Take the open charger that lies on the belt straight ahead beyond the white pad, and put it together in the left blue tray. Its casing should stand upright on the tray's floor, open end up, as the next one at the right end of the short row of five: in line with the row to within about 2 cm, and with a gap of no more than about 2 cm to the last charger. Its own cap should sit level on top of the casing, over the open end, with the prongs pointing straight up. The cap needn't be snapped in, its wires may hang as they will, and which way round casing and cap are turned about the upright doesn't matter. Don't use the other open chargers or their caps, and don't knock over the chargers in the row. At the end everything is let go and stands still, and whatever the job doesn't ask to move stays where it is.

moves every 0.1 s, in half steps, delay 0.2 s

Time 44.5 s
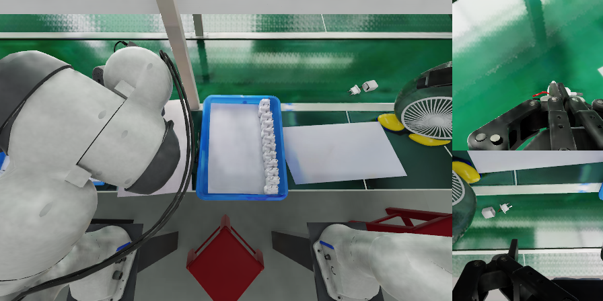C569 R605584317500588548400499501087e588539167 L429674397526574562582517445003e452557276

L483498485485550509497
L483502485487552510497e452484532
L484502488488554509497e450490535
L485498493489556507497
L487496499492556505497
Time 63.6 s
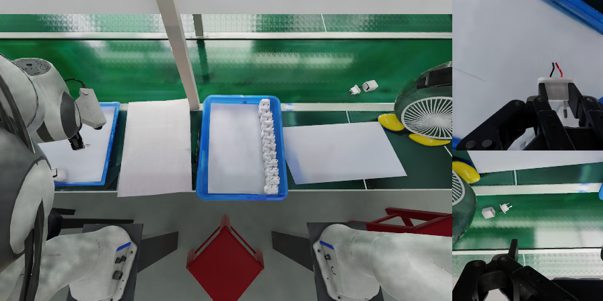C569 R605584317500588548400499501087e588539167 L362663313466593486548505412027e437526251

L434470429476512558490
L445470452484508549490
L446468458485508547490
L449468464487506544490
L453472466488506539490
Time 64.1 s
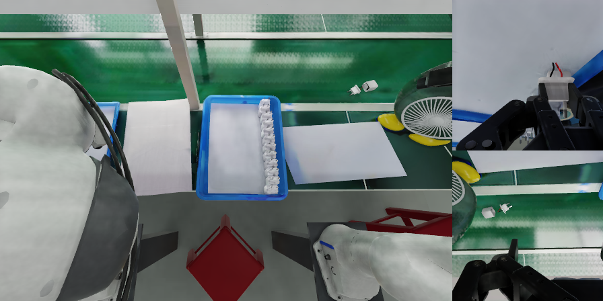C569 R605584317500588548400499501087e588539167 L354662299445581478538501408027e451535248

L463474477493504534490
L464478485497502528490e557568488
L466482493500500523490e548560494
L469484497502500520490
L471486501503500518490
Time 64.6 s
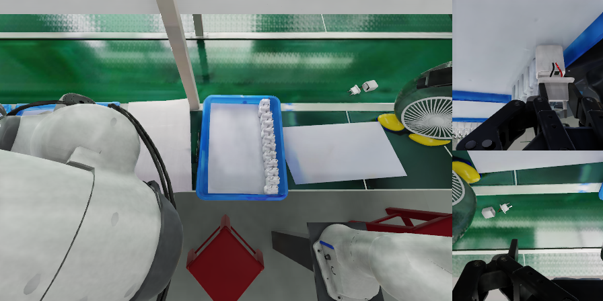C569 R605584317500588548400499501087e588539167 L348660292433569474534498406027e460543246

L472490504505500515490
L472492504503498514490
L472494504504498512490
L474494505504498512490
L476494509505498510490
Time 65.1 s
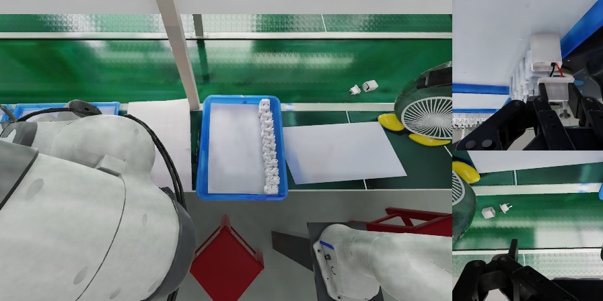C569 R605584317500588548400499501087e588539167 L345660289429565473532496405027e463547246

L481492512506498509490
L484492514506498509490
L488492516506498509490
L488492516507498507490
L488492516507498507490
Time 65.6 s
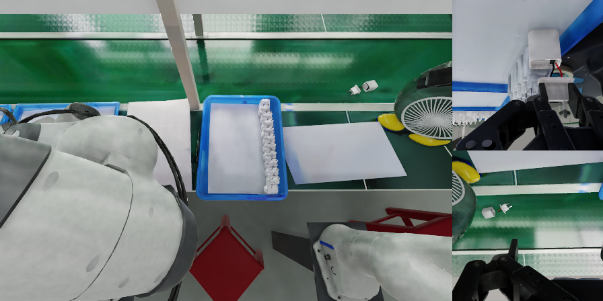C569 R605584317500588548400499501087e588539167 L344660288428563473532496405027e463549247

L489492514507496507490
L491496511506496506490
L496498510
L500500507
L502500504
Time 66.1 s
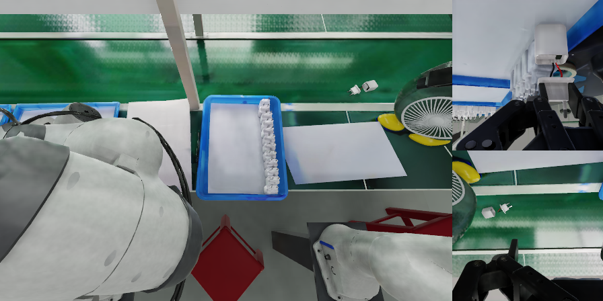C569 R605584317500588548400499501087e588539167 L342659289426562474533500406027e465551248

hold
L504502498
L504502498
L504502498
L504502498
L504502498
L504502498
L504502498
L504502498
L504502498
L504502498
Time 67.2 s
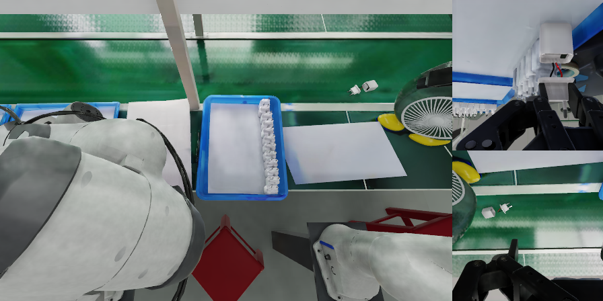C569 R605584317500588548400499501087e588539167 L342659290425561475533501406027e465552248

L504502498
hold
hold
hold
hold
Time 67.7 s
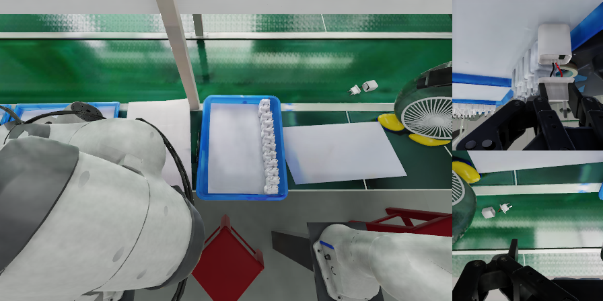C569 R605584317500588548400499501087e588539167 L342659290426562474533501406027e465552248

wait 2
L495510497
L491518495
L490520494
L490526496499502502490
L490526501
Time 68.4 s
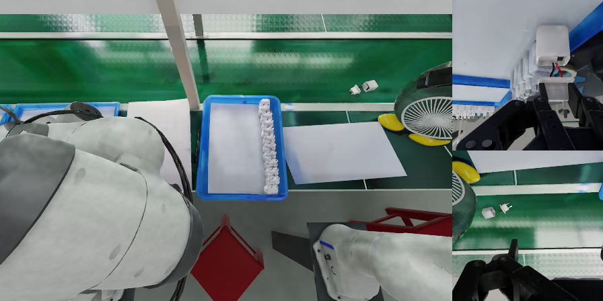C569 R605584317500588548400499501087e588539167 L342660289426562473534500406027e465551249

L492528505
L494526506
L496526507
L495522509
L495518509
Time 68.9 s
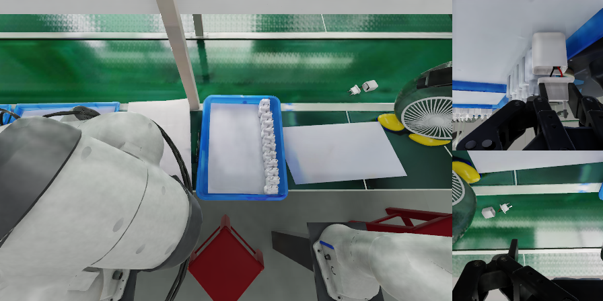C569 R605584317500588548400499501087e588539167 L341664288426562472535499406027e464552253

L495512509
L493508507
L494506506
L494506506
L494506506
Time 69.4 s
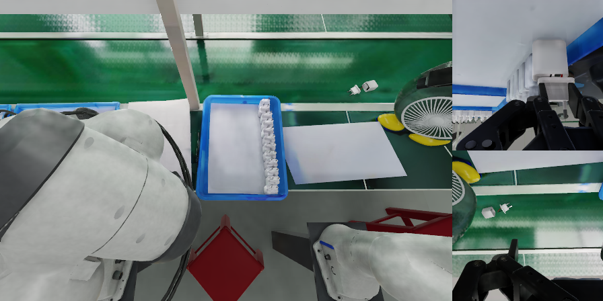C569 R605584317500588548400499501087e588539167 L341665288427562472535499406027e464553255

L492504505
L492500502
L494498501
L496498500
hold
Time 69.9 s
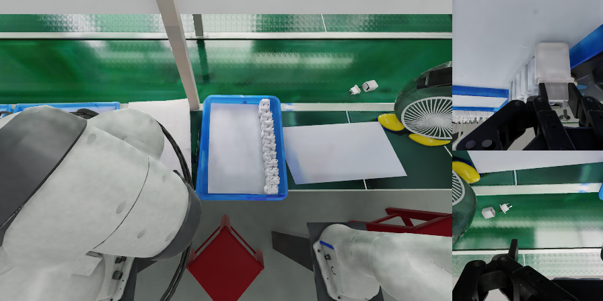C569 R605584317500588548400499501087e588539167 L341666288426562473534500406027e463554256

hold
hold
hold
L500498500500500500526
L500498500500500500526
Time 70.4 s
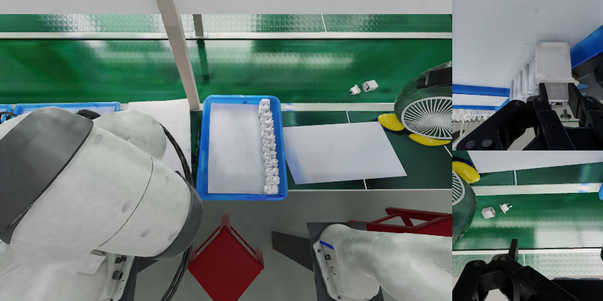C569 R605584317500588548400499501087e588539167 L341666289426561474533500406027e464554256

L500498500500500500526
L500498500500500500518
L500498500500500500509
hold
hold
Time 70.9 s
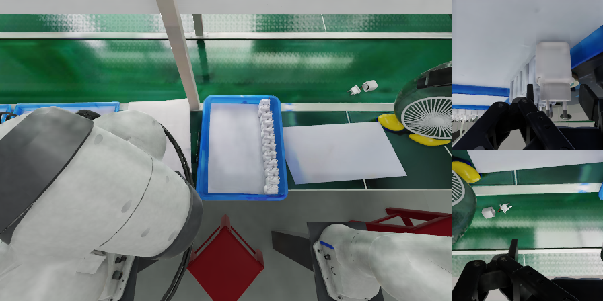C569 R605584317500588548400499501087e588539167 L341666289426561474533500406053e464554255

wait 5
L517482506
L535466512
L552452515
L565448517
L570448515
L569448514
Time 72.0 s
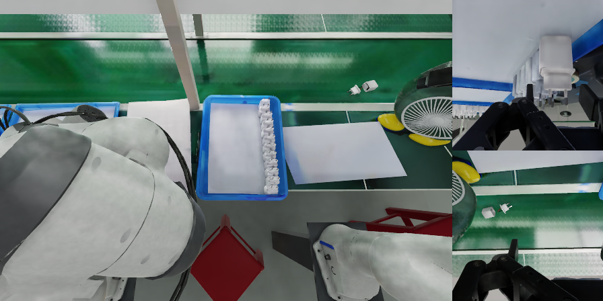C569 R605584317500588548400499501087e588539167 L344662291425561475533502406053e465553249

L550464507495500497500
L528478503494500499500
L511490497494498499500
L503496495494498499500
L500496496494498499500
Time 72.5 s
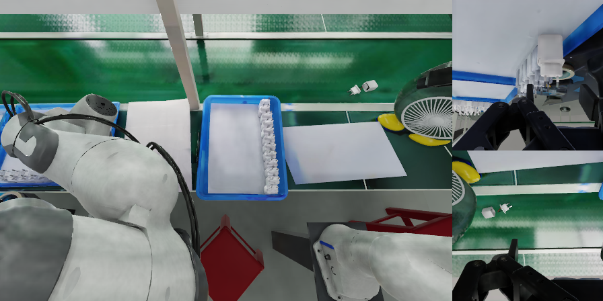C569 R605584317500588548400499501087e588539167 L353655294425562477532503405053e467551234

L500496496494498499500
L501498498494498499500
hold
L503502502
L502504501
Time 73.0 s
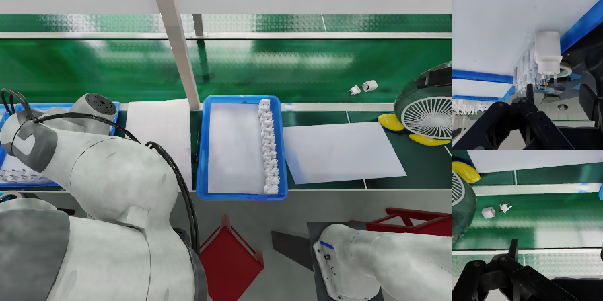C569 R605584317500588548400499501087e588539167 L353654293425561475533501406053e467550234

L502504501
L501504498
L503504499
L503504499
hold
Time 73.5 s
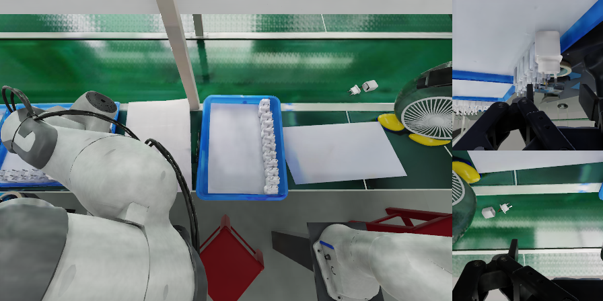C569 R605584317500588548400499501087e588539167 L353654293425561474533500406053e467550235

hold
hold
hold
hold
hold
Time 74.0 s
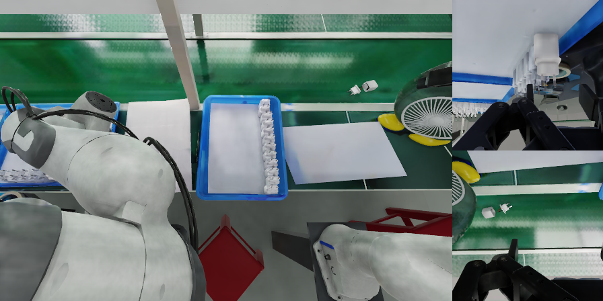C569 R605584317500588548400499501087e588539167 L354654293426562474534500406053e467550235

hold
hold
hold
hold
hold
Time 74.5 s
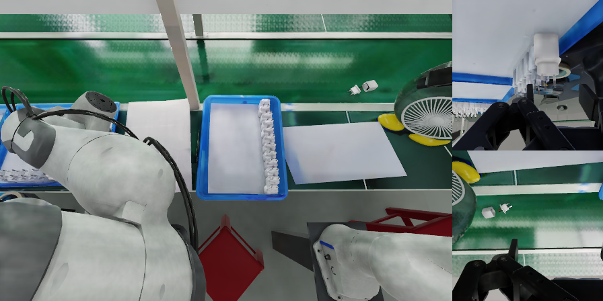C569 R605584317500588548400499501087e588539167 L354654293426562474534500406053e467550235

hold
hold
hold
hold
hold
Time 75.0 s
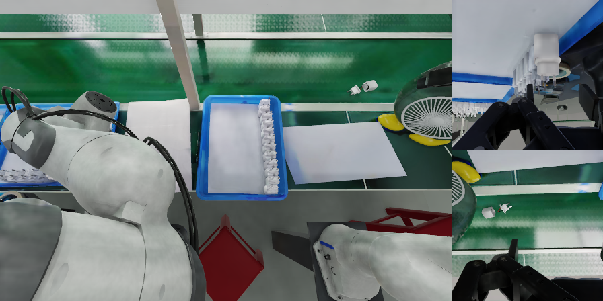C569 R605584317500588548400499501087e588539167 L354654293426562474534500406053e467550235

done
